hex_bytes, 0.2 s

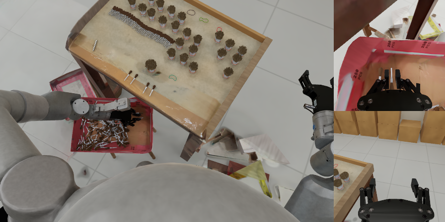R 438 593 297, 26 27 93, 96 -1 -27, 69. L -128 949 292, 78 61 9, 11 0 -99, 12. Camera 791, 0 95 32, 100 0 0

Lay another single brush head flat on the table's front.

8008008008008008000008097FD82B800800800D1D
